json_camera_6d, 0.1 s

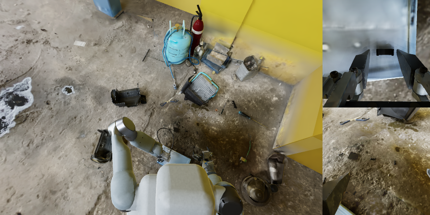R 290 299 1295, -8 -52 85, 99 -11 3, 101. L 21 428 1445, 20 48 85, -45 82 -36, 36. Camera 1548, -1 -40 -92
{"right": {"position": [0.290, 0.299, 1.295], "rotation": [-0.081, -0.848, -0.523, 0.993, -0.112, 0.028], "gripper": 0.101}, "left": {"position": [0.021, 0.428, 1.445], "rotation": [0.872, 0.314, -0.376, -0.449, 0.819, -0.358], "gripper": 0.036}}

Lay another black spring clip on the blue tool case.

{"right": {"position": [0.290, 0.299, 1.295], "rotation": [-0.081, -0.848, -0.523, 0.993, -0.112, 0.028], "gripper": 0.101}, "left": {"position": [0.021, 0.426, 1.441], "rotation": [0.871, 0.315, -0.376, -0.450, 0.818, -0.357], "gripper": 0.037}}
